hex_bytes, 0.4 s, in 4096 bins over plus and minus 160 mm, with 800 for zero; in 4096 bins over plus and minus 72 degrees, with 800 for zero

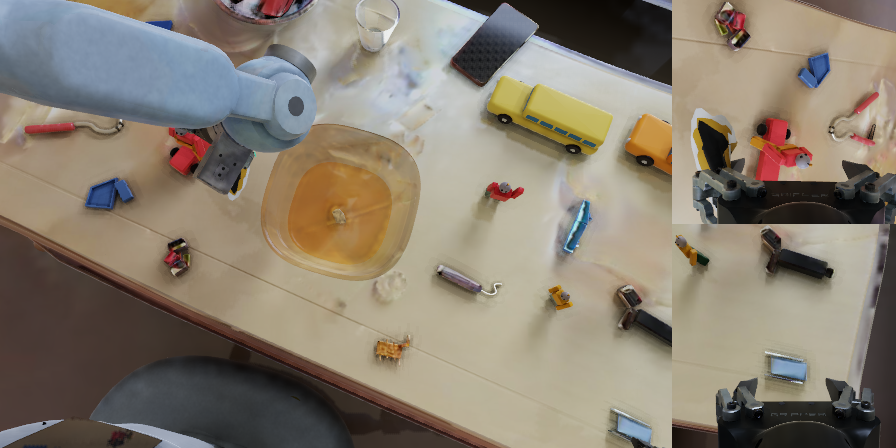R 472 789 -103, 6 96 26, 97 0 -23, 76. L -199 744 336, -48 84 26, -77 -54 33, 103. Camera 869, 2 96 27, 100 -2 0

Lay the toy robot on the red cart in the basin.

8028078018008008004447BE70F85A77B766926000
